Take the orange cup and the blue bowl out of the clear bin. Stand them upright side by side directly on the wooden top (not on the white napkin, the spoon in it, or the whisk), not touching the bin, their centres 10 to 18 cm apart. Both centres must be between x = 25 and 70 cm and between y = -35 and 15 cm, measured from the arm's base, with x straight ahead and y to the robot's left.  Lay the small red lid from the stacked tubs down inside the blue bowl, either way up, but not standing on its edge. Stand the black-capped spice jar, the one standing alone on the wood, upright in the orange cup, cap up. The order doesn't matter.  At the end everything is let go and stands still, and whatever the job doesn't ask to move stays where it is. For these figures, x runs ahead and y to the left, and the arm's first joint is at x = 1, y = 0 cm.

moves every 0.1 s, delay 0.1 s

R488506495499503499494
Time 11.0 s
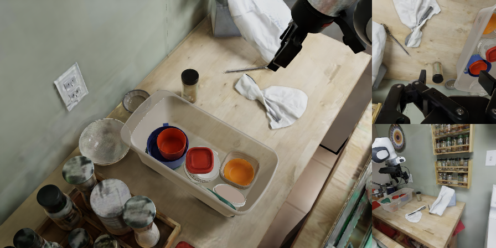C559 R548651380472595509459497409087e663565311

R475513489498506498494
R465518485498509498500
R456521483497511498494
R452521483496512498494
R452520485496513498500
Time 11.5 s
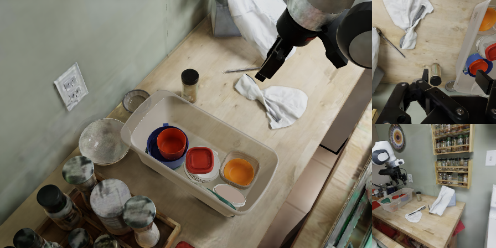C559 R542657376475596511453497412077e657562313

R451521485495513497493
R450522485495514497493
R451521486495514497495
R451523488495516497492
R452524489495517497492
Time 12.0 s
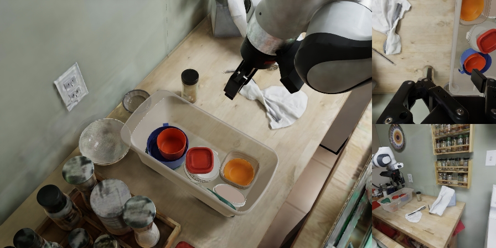C559 R526666367480598510438495422066e639558320

R454523491496516497494
R454525492496517496491
R454526492496519495491
R460522494497517496494
R463523494496518495492
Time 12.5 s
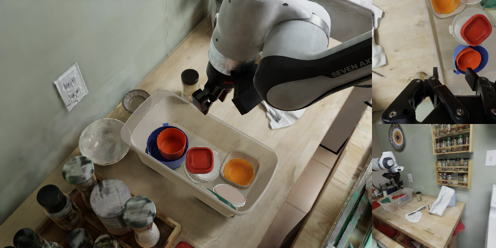C559 R513674362486599508425495435051e624557327

R467522495496518495492
R473518497496516495495
R477517498496515495492
R481515499497515495492
R484513499497514495492
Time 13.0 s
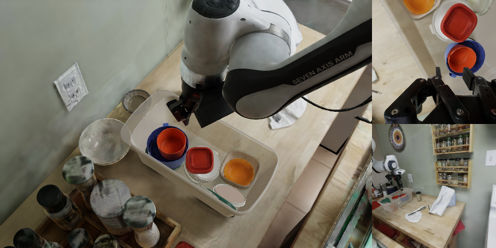C559 R504682359491599505413495451039e610560335

R487510498498512495500
R490509499498511495491
R492508499498511496491
R494507499498511496494
R495507499498511496500
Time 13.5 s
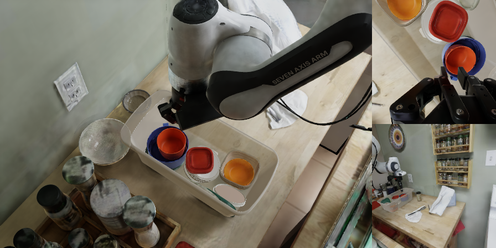C559 R500687358495600502406496465025e604563339

R495507499498510495500
R496504500499507496500
R496502501499505497500
R497499501500503498500
R498498501
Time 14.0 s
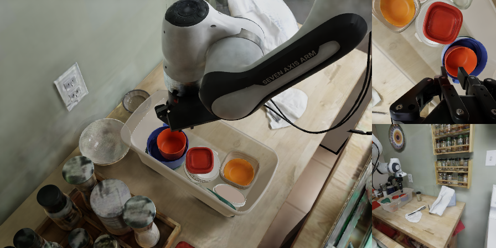C559 R499689358497600501404498472025e601564340

R499497501
R499498501
R499498502
R499499502
hold
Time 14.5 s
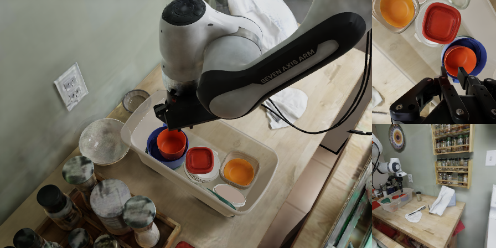C559 R499688358499600501404499474025e601564341

hold
hold
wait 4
R502515501
R503529502
R503532502
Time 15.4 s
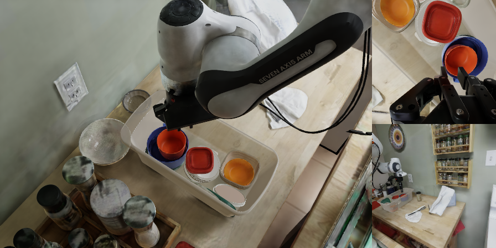C559 R499690359500600501404500474025e599565342

R501539501
R500541500
R500538499
R500534498
R500526498
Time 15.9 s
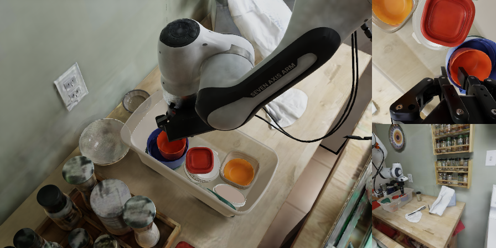C559 R500703359501600501404501474025e594568345

R500520499
R500513499
R500509499
R500505499
R500503499
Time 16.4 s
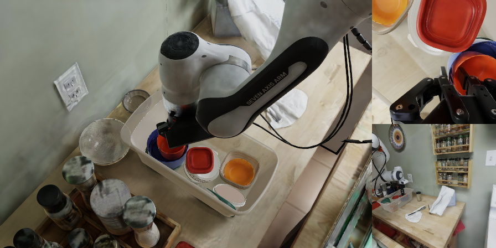C559 R500709359501600501404502474025e590571347

R500502499
hold
R501502499500500502475
R502501499500500501475
R502500499500500500478
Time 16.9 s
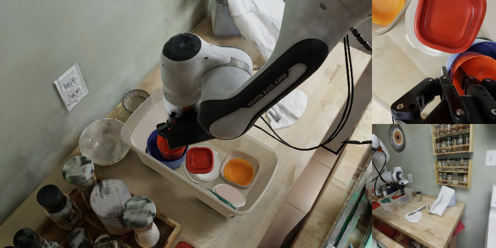C559 R499710359500600501404500474012e590571347

R501499500500500500488
R502499500500500500491
R502499499500500500491
R502499499500500500491
R502499500
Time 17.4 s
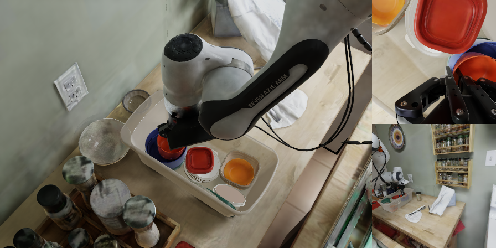C559 R499710359499600501404499474009e590571347

R502499500
R502499500
R502499500
R503492500
R503486499
R503471499
R503459499
R502440498
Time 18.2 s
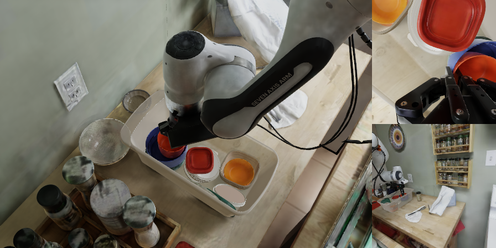C559 R500706359499600502403499474008e594569344

R501424497
R500414497
R499410497
R499434497498498500492
R498460497497498500492
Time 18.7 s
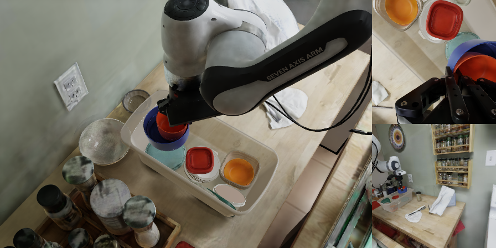C559 R500682359499600504403500476008e604563338

R498483497496498499492
R496496497496498499492
R495499497496498499492
R494499497496498499492
R494498498496498499492
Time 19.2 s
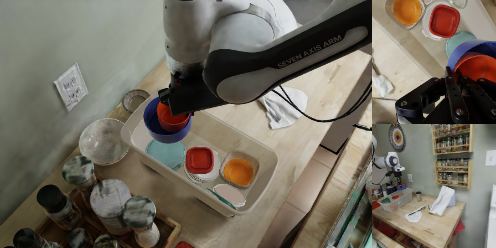C559 R501675359499600504403500475008e608561336

R494498499497498499492
R494498500
R495499500
R497500499
hold
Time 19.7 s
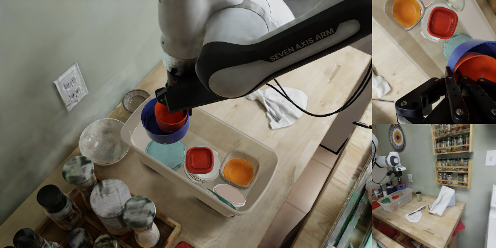C559 R500675359500600500404500473008e607561337

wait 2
R502499500
R502499500
R502499500
R502499500
R502499500
R502499500
R502499500
R502499500
R502499500
R502499500
R502499500
R514499508501503501492
R527500516501506502492
R538500523500509502492
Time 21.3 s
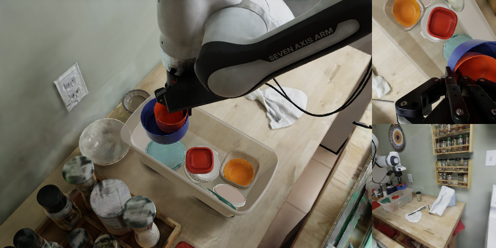C559 R501675359500600500404500474008e607561336

R543500528500510504492
R544500529501509505492
R544500528501508505492
R544500526501508505492
R543500526501508505492
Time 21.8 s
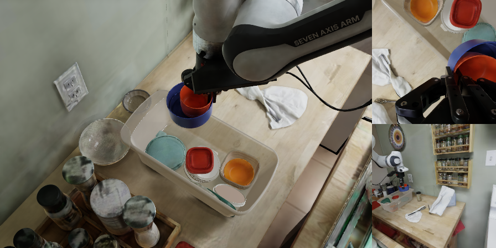C559 R516675369499600500401499486008e617558333

R542500526501508506492
R542503527501508506492
R542505527501509506492
R541507527501509505492
R536517524502507505492
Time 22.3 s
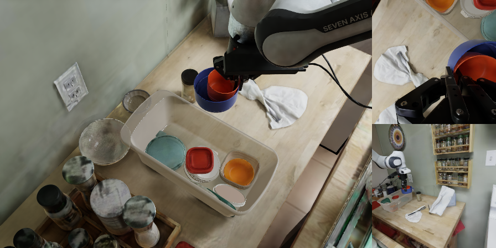C559 R532676379496600500400496499008e626557328

R531526521502505505492
R519523513502503504492
R511531508501501503492
R503537506
R499546505
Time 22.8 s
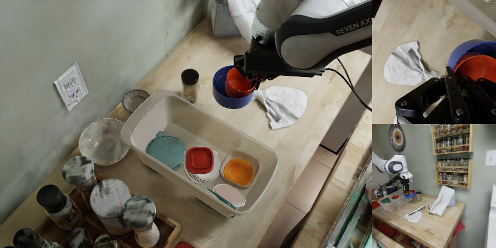C559 R542683384494600501400494505008e629557328

R497553506
R495547506
R494548506
R493549506
R494543506
